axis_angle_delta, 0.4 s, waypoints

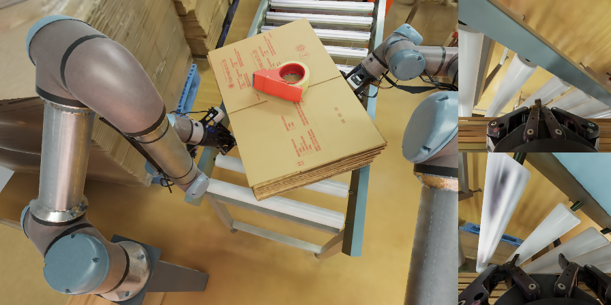R 720 -68 804, -33 56 -76, -85 -52 -2, 87. L 502 223 799, 37 -57 -73, 85 52 2, 0. Camera 70 -5 1616, 41 26 -87, 29 -95 -15

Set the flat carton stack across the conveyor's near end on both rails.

right position: -0.1 0.4 1.0; rotation: 0.67 -0.33 0.66 0.8; gripper: 8.7
left position: -0.1 -0.4 1.3; rotation: -0.48 -0.88 0.02 1.2; gripper: 0.0
